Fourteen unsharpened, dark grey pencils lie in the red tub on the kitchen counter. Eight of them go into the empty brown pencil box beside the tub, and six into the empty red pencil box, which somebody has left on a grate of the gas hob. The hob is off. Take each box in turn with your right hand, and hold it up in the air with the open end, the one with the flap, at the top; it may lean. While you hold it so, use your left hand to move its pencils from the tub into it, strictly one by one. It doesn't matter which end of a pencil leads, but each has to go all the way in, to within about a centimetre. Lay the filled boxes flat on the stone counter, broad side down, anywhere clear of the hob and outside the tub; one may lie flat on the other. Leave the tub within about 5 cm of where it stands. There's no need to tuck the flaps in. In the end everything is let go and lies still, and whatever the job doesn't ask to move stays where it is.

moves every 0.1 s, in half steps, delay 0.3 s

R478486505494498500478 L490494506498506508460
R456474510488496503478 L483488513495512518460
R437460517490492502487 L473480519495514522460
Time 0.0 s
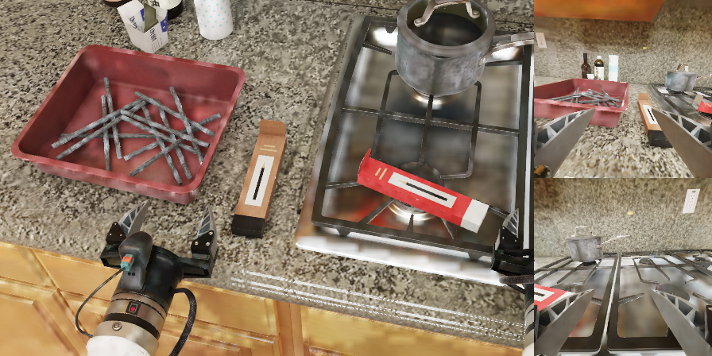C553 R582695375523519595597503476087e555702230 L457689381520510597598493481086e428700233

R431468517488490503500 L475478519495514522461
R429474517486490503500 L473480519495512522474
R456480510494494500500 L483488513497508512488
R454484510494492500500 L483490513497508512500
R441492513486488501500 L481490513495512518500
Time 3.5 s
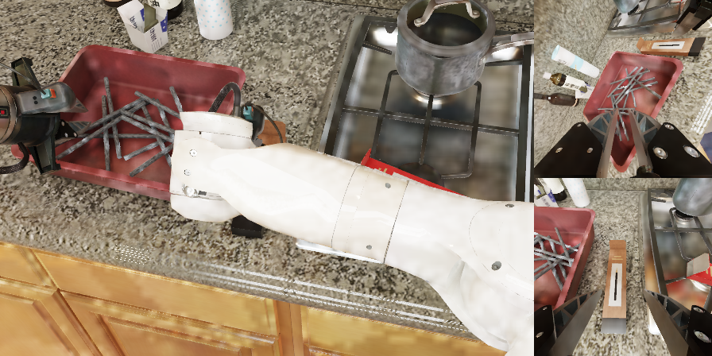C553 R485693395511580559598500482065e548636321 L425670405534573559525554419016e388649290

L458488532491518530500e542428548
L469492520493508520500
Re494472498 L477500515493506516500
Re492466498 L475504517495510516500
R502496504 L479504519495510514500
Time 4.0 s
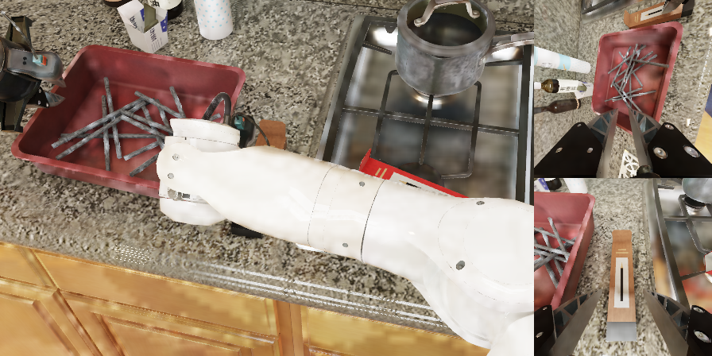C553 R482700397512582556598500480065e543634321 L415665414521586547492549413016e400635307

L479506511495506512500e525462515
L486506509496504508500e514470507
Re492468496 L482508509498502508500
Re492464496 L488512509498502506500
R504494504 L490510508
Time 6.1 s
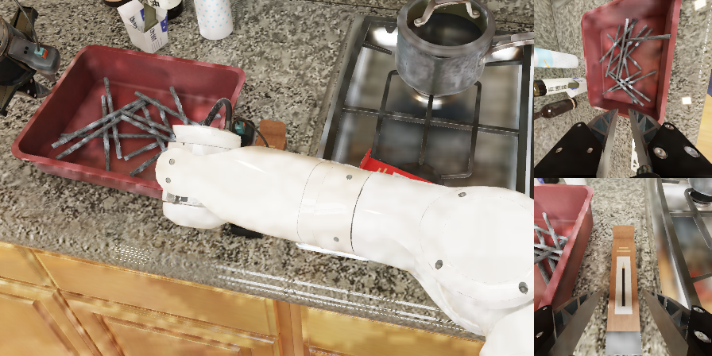C553 R481705399511582556598500480065e540628320 L409668420510591540475542412016e412625315

R504514506
R502512502
R502510502
R502510502
R502508502500502500466
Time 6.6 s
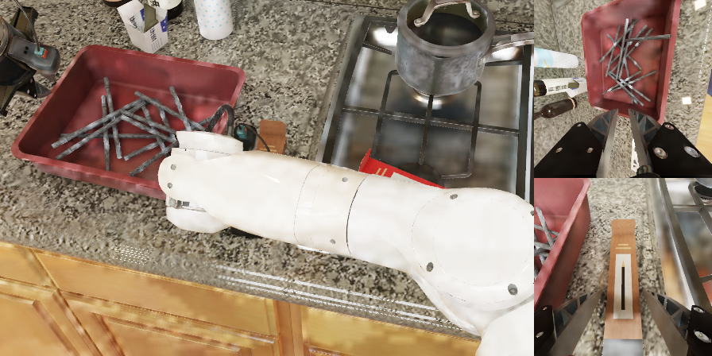C553 R482708399511582556598500480065e539628320 L409668420510591540475542412016e412625315

R502504502500502500466
R502500502500500500479
R502500500498500500487
R502502500498500500487
R502500500500500500487
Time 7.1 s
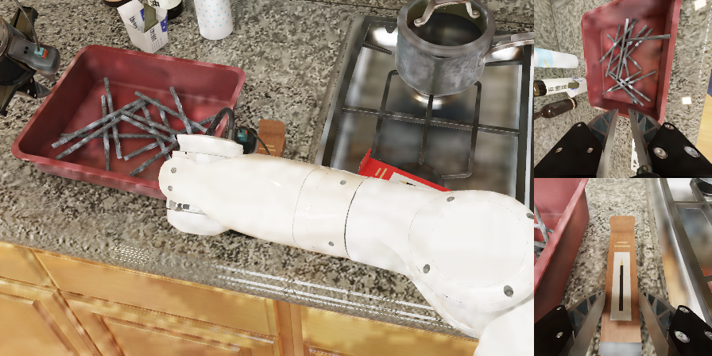C553 R482709400512582556598500480045e539629320 L409668420510591540475542412016e412625315

hold
hold
hold
hold
R502486500 L494510498500492496500
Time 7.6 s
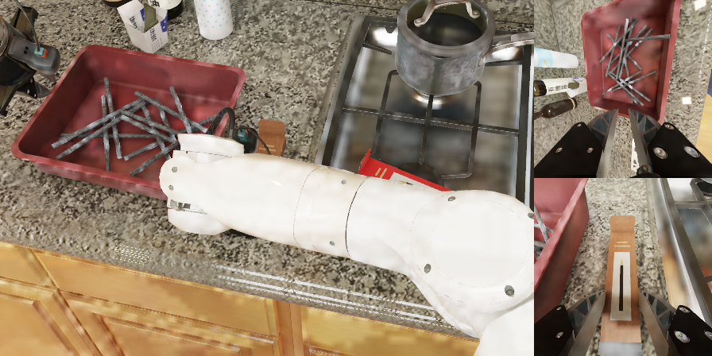C553 R482709399511582556598500480045e539629320 L409668420510591540475542412016e412625315

R502472500502498498490 L488520499500484492500
R500456502514492497490 L484534497497476486500
R502452500522486495490 L486538499497472482500
R504456494526482493490 L484542499499470482500
R502458492530478491490 L484542499499468482500
R506462492532476490490 L488542499497468482500
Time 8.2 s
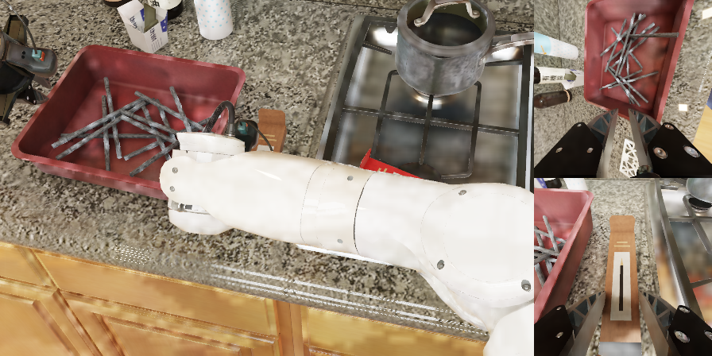C553 R483703400511578561598499483045e542626320 L406673419511591541490542410016e409627314

R508464490532476490490 L490542500497470482500e483512489
R511466487530478491490 L488544501497470482500e483514487
R511466487530478491490 L480548499497468486500
R515466487532478490490 L492548500497468484500
R517470485532476490490 L494546502497468482500
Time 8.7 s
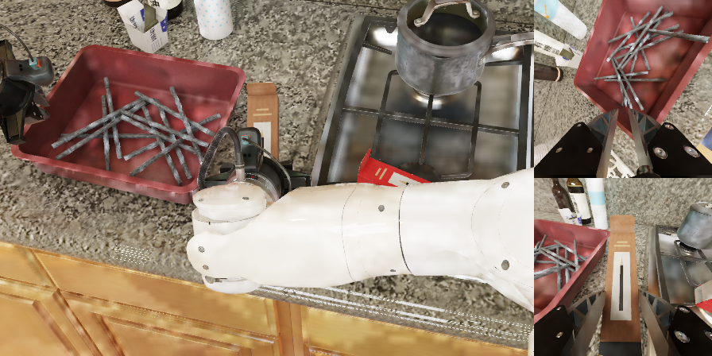C553 R486693400504557582600494500045e552618319 L402683420514589543524539411016e405633311

R521474483530476491490 L498544506499472484500
R525474485530478491490 L496546504499476486500
R525476483532478490490 L500538502498486490500
R527478483532478490490 L502528504498494494500
R531482482530480491490 L504514504
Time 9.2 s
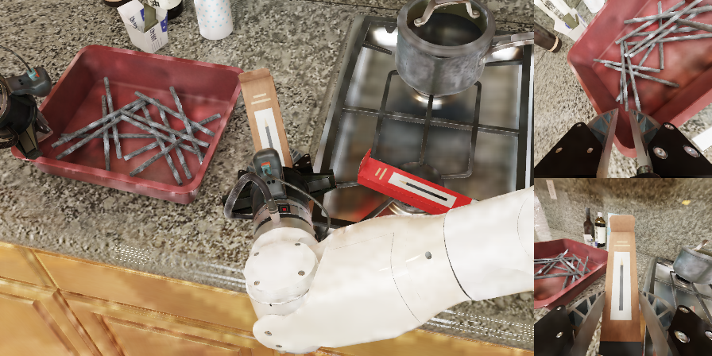C553 R490685398491535593598485515045e560613316 L400693421513588545550533420016e403638310

R533482484530480491490 L502506502
R533486482530480491490 L502500502
R535486482532480490490e536520494
R535488484532480490490e548532494 L504500500
R537496486528482493490 L504500500
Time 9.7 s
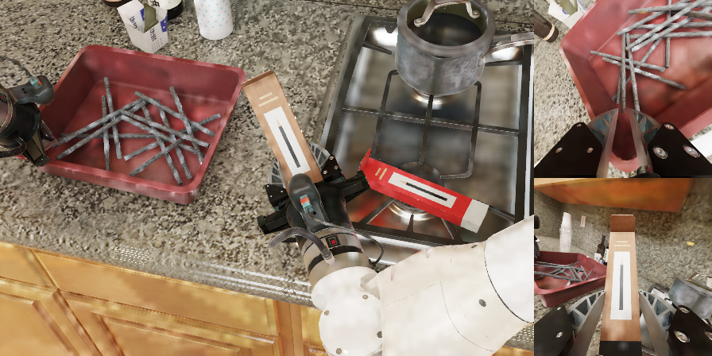C553 R498678394473505596591469528045e566611314 L399699421514588545557530424016e404640310

R524498493516488495490
R520498495514492495490e543530488
R516492491516490495490e555538483
R522500495514492497490
R512496495514490497490
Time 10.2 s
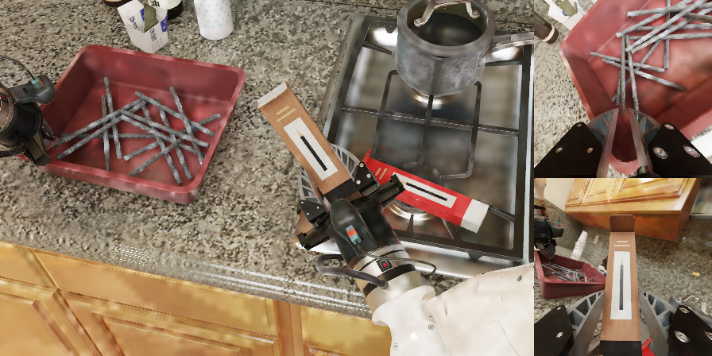C553 R505675390458486590584456533045e574616313 L400699421514588545557530423016e404640310

R510498498508494498490e535526484
R512498497508496498490e543532478
R510494496510494498490
R514498495512492497490
R510498498508496498490e525524485
